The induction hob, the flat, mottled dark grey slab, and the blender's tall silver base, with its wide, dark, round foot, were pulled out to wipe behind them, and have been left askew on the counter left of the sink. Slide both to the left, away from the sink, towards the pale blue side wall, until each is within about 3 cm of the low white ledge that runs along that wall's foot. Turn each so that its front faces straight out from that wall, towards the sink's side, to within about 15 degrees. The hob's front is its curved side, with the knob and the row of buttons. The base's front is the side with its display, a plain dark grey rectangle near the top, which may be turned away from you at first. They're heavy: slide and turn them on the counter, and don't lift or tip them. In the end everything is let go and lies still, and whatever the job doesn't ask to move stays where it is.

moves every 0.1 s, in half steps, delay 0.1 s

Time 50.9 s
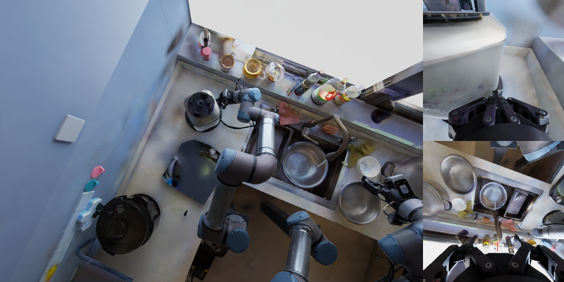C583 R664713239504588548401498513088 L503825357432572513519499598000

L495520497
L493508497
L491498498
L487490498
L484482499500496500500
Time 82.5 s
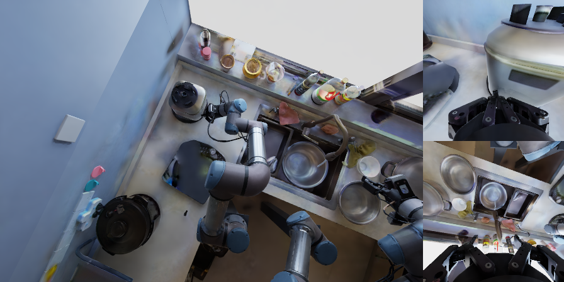C583 R664713239504588548401498513088 L482821331431572500500501600000

L509512502
L509512502
L508510501
L506508501
L502504500
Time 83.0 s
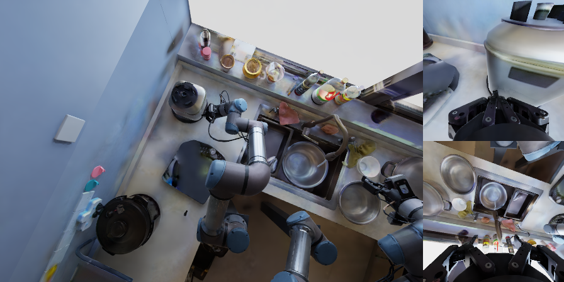C583 R664713239504588548401498513088 L483822331431572499499501600000

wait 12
L498496502
L497492505502498500500
L492486503502500500500
L488480500
L484476499500502500500
L481472497500504500500
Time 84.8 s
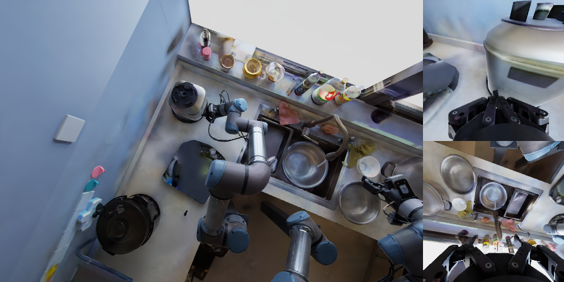C583 R664713239504588548401498513088 L483821331431572499499500600000

L477470496500506502500
L473466497500506502500
L469464498500506502500
L469462498500506502500
L471464499502506502500
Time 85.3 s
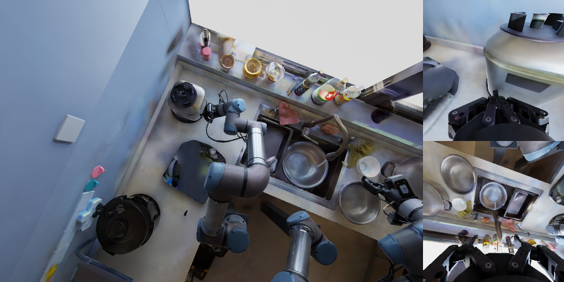C583 R664713239504588548401498513088 L480818331431572501502501600000

L471464499502506502500
L473466499502506502500
L500500500500500500500
L500500500
hold
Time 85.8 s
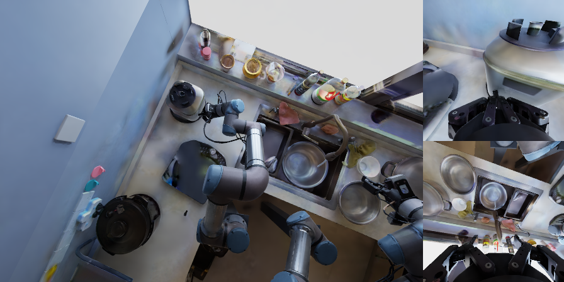C583 R664713239504588548401498513088 L478815330431572503505501600000

hold
hold
hold
hold
hold
